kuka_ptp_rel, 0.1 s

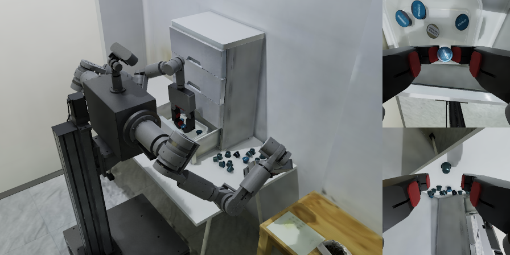R joints 138 -67 81 78 60 -96 -43, 551 -341 79, 34 56 -75, -85 53 1, 106. L joints -147 -96 148 -84 -44 115 -76, 464 187 86, 7 1 -100, 8 -100 -1, 3. Camera -550 -1267 1316, 49 67 -56, 81 -59 0

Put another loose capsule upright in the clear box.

R: PTP_REL {A1 -0.50, A2 -0.12, A3 -0.07, A4 0.60, A5 -0.33, A6 0.36, A7 0.16}
R: GRIP(105.9)
L: PTP_REL {A1 0.50, A2 0.42, A3 0.16, A4 -0.73, A5 0.24, A6 -0.22, A7 0.21}
L: GRIP(0.0)
